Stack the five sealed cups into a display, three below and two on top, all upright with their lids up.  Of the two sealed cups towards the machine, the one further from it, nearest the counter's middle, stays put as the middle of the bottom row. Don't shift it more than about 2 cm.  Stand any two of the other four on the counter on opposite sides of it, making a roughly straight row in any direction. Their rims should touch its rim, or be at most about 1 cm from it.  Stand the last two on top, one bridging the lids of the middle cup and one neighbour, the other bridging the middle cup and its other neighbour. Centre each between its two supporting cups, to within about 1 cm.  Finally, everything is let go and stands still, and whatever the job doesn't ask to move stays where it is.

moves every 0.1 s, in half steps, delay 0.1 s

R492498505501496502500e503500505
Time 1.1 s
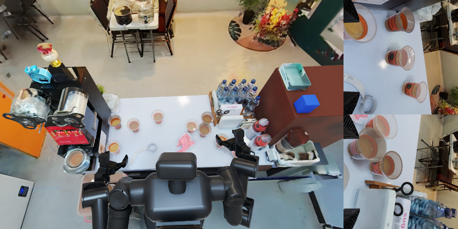C562 R581790376475558578596501530105e580780255 L415792342516558580598500480105e429752212

R465494524504488502500e511502517
R429486544508476502500e521504537
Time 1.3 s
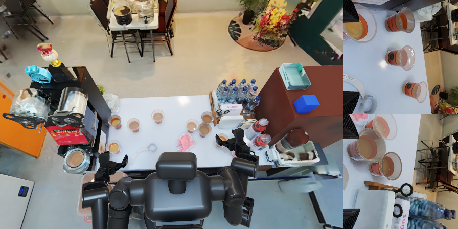C562 R580790377474557578595501531105e581780256 L415792342516558580598500480105e429752212

R392478560512462504500e529504555
R364476566513452506500e537502571
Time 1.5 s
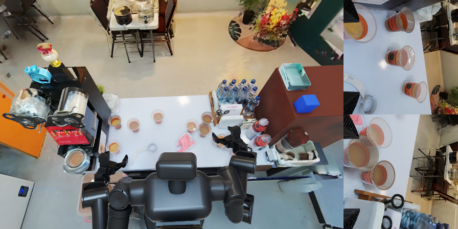C562 R571788382465554577591501541105e583781260 L415792342516558580598500480105e429752212

R345474561515446505500e546496585
R334476547514442503500e551488593
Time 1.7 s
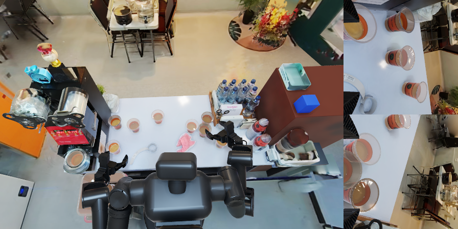C562 R557786388451549572582500557105e587781268 L415792342516558580598500480105e429752212

R335486530510440501500e553478601
R349500514507440496500e555468603
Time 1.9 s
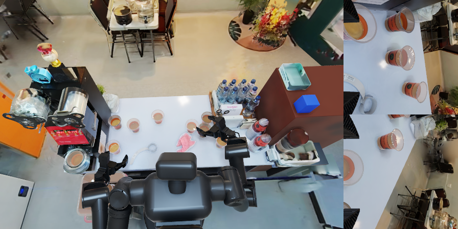C562 R540783393436545562569498573105e593779277 L415792342516558580598500480105e429752212

R372516499505442492500e555456600
R404532489501448490500e557444592
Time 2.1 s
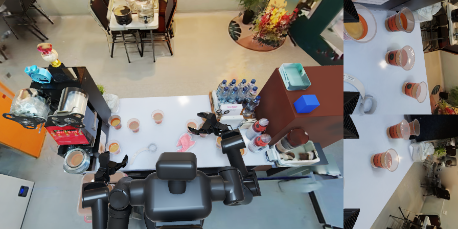C562 R524783393424544548551495586105e598776287 L415792342516558580598500480105e429752212

R443550488495456489500e556436583
R481560493493466485500e554428572
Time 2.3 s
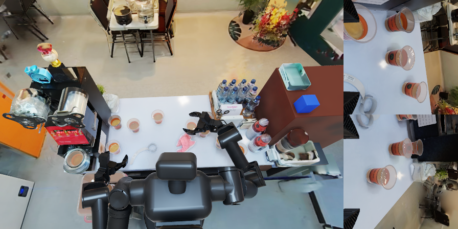C562 R517786392419546537538494592105e603772294 L415792342516558580598500480105e429752212

R519564500492476484500e551426560
R547560508492484484500e547424546
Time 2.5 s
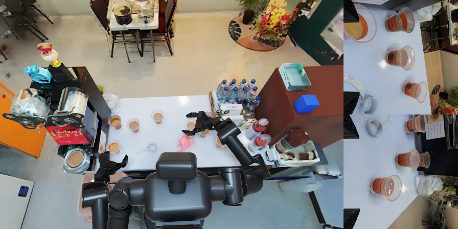C562 R514793391417551523524495597105e609763303 L415792342516558580598500480105e429752212

R572556517490492485500e543428535
R586546522493498485500e538432523
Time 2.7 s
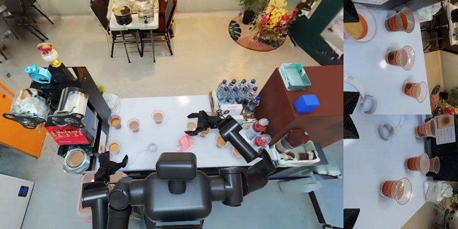C562 R519798392418555517519497598105e614755307 L415792342516558580598500480105e429752212

R590536524494504487500e532440513
R582526522496506490500e526452507
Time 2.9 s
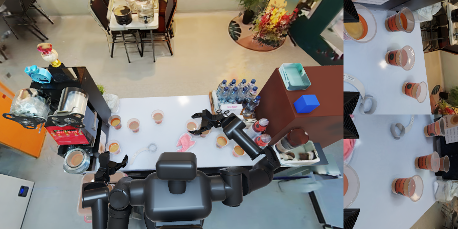C562 R528802394421559515518499598105e618749309 L415792342516558580598500480105e429752212

R565516518497504492500e518464503
R541510510e510480501
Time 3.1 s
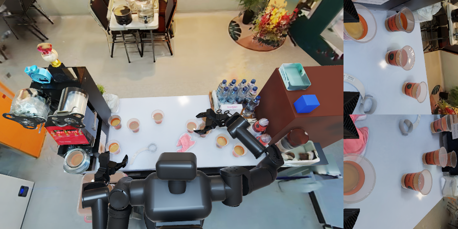C562 R535805396423562516520499598105e620745310 L415792342516558580598500480105e429752212

R517502504e504492500
R504502500
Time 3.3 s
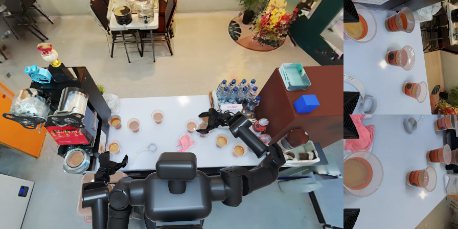C562 R539805397424563516521499598105e621743310 L415792342516558580598500480105e429752212

hold
hold
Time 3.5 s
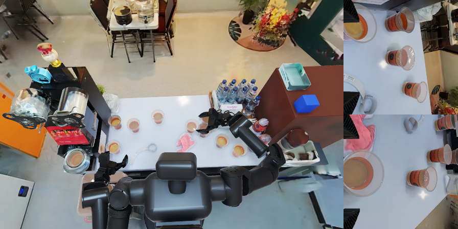C562 R539805397424563516521500598105e621743310 L415792342516558580598500480105e429752212

hold
L503504517
L507508534
L517518572502504499500e426536555
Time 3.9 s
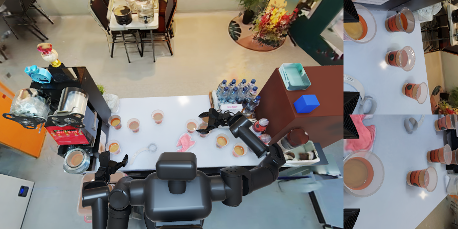C562 R539805397424563516521500598105e621743310 L415792343516558580598500481105e426754214

L524526603503508498500e408552588
L528532621504510500500
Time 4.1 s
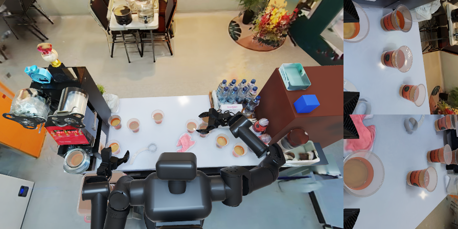C562 R539805397424563516521500598105e621743310 L416795352517558580598500480105e419758220

L529532630506510499500
L529530630505510497500
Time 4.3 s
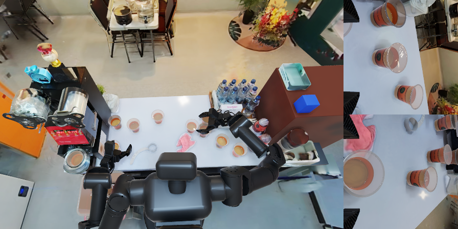C562 R539805397424563516521500598105e621743310 L419798364519557580597500476105e412764232

L526530625503508498500
L524524603502506499500
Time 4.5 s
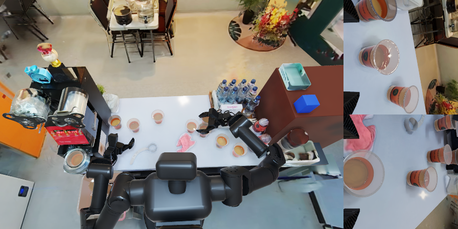C562 R539805397424563516521500598105e621743310 L421802377522555580596500474105e407769244

L521520583502506499500
L513514555
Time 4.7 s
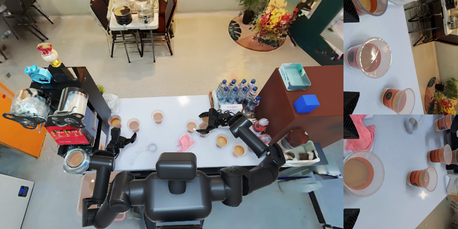C562 R539805397424563516521500598105e621743310 L423804386524555580596499472105e405772254

L511508536
L506504517
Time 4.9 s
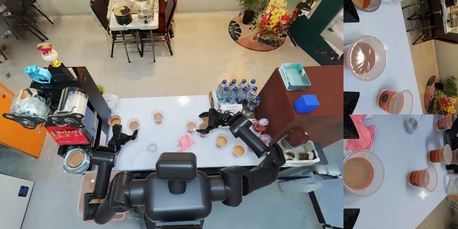C562 R539805397424563516521500598105e621743310 L425805391525555580596499471105e405773259

L501500506
hold
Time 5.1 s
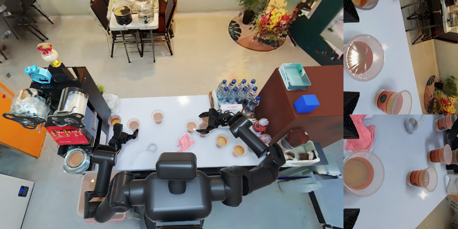C562 R539805397424563516521500598105e621743310 L425806393525555580596499470105e405774260

hold
R486512504 L505508516
R471524506 L511518533
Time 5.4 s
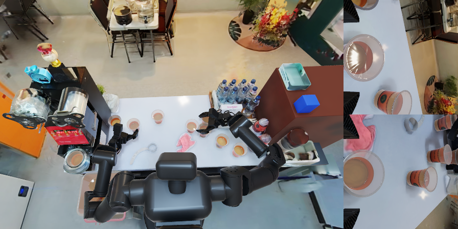C562 R539805397424563516521500598105e621743310 L425806393525555580596499470105e405774260

R450540507 L520532551
R441548511 L525542562
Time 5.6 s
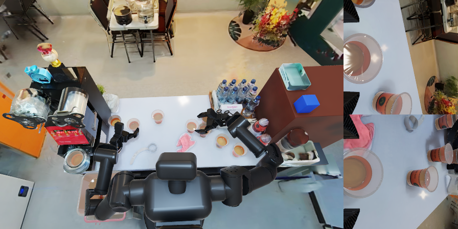C562 R535808398424563516521499598105e618745312 L426808397525555580596500471105e405775265

R449540508 L523534552
R464526506 L516524537
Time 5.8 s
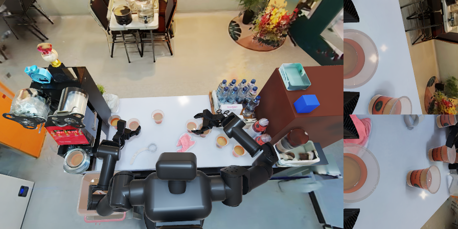C562 R530813399424563516521500598105e615749314 L428813403525555580596500471105e407776270

R484514505500502500481 L507510519501500502480
R492506503500502500481 L504504507500500500480
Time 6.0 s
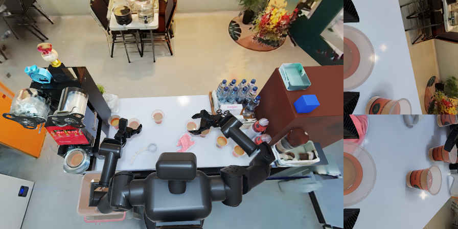C562 R527815399424563516521500598105e613750315 L429814406525555580596500470105e407777273

R497502499500500500483 L502500503502500499483
R497502499500500500491 L501500502500500500492
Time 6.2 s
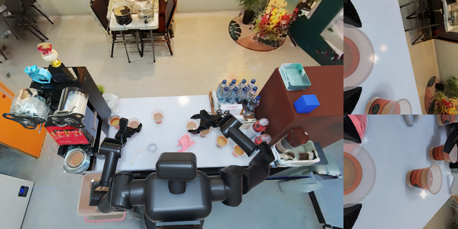C562 R527815400424563517521500598093e613751315 L430815406525554580596500471092e408777273

R497504499500500500495 L502502499500500500495
R497504499500500500495 L502504499500500500495
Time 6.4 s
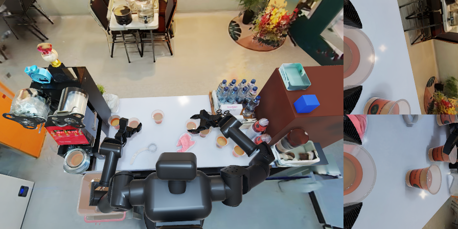C562 R527815400424563517521499598091e613751315 L430814407525554580596500471091e408777273

R497504499500500500495 L502504499
R499504498500500500505 L501502497500500500506
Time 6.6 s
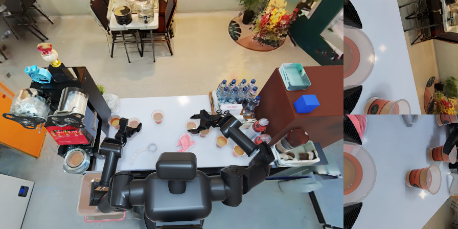C562 R527815400424563517521499598091e613751315 L430814407525554581596500471091e408777273

R499504498 L501502497
R499504498 L501504497
